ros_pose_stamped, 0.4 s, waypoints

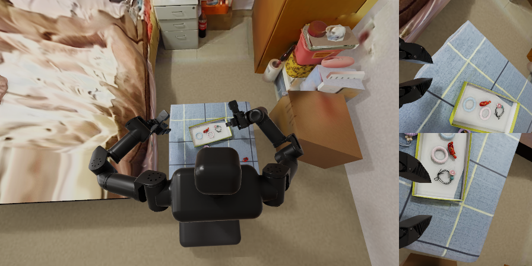R 459 -178 149, 29 10 -95, 35 -94 1, 59. L 437 259 154, 27 -35 -90, -81 -59 0, 27. Camera -38 59 1440, 32 -1 -95, -5 -100 -1
right_pose: {position: {x: 0.4587, y: -0.1782, z: 0.1492}, orientation: {x: -0.972, y: -0.174, z: -0.155, w: 0.025}}
right_gripper: {position: 0.0589}
left_pose: {position: {x: 0.4368, y: 0.2593, z: 0.1540}, orientation: {x: 0.869, y: -0.440, z: 0.203, w: 0.100}}
left_gripper: {position: 0.0270}

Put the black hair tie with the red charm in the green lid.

finished: true
